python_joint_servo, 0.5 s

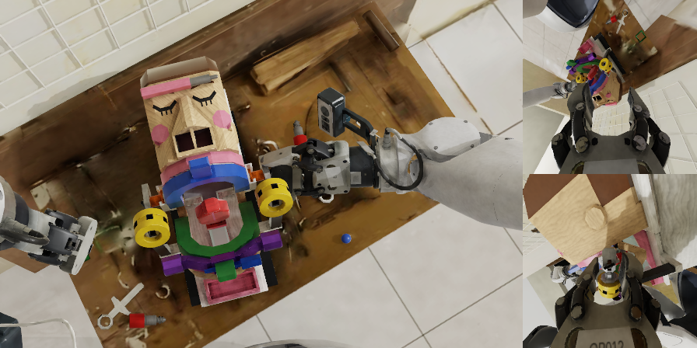R joints -42 -55 -17 -49 97 -24 59, 418 -72 178, 23 97 -12, -48 1 -88, 35. L joints -24 -39 36 -115 153 -14 57, 348 178 388, -3 -19 -98, 55 82 -17, 62. Camera 175 1 1114, 25 -6 -97, -25 -97 0
right.servo_j([-0.741, -0.969, -0.301, -0.855, 1.686, -0.424, 1.030])
right.gripper.move(0.035)
left.servo_j([-0.417, -0.676, 0.625, -2.003, 2.666, -0.242, 0.988])
left.gripper.move(0.062)

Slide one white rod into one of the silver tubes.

right.servo_j([-0.655, -0.930, -0.377, -0.829, 1.534, -0.421, 1.015])
right.gripper.move(0.036)
